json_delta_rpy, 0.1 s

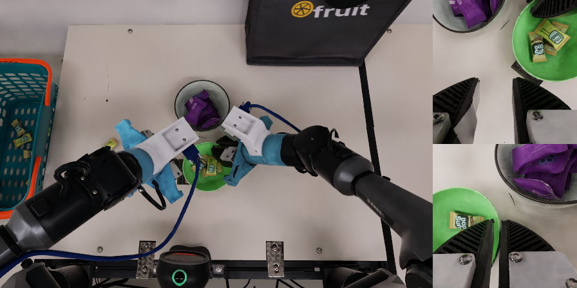R 286 -27 194, 22 64 -74, 85 -49 -17, 6. L 256 84 253, 36 -13 -92, -77 -59 -22, 32. Camera 109 -25 847, 27 1 -96, 0 -100 -1

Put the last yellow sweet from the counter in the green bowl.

{"right": {"grip": 0.00}, "left": {"position": {"x": 7.0, "y": 25.0, "z": -5.9}, "rotation": {"roll": 1.0, "pitch": 2.9, "yaw": 1.4}}}
